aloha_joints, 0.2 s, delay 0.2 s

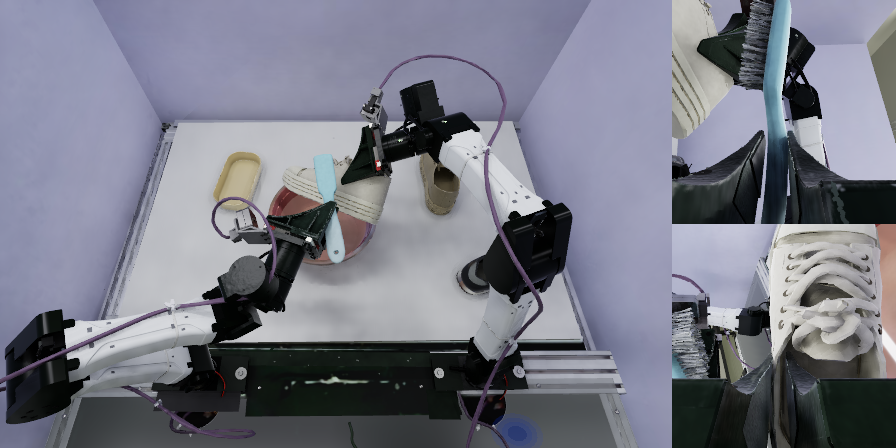R joints 20 110 104 -45 -61 22, 345 -14 260, -2 93 -38, 36 -35 -87, 6. L joints -64 61 31 42 -43 -86, 230 23 318, 92 -36 15, -12 12 99, 16. Camera -111 12 849, 50 0 -86, 0 -100 0
[-1.115, 1.068, 0.545, 0.726, -0.745, -1.504, 0.19, 0.342, 1.917, 1.809, -0.791, -1.059, 0.377, 0.08]

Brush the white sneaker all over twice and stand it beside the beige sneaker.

[-0.838, 1.151, 0.821, 0.047, -0.205, -1.468, 0.00, 0.285, 1.882, 1.785, -0.527, -0.477, 0.324, 0.00]
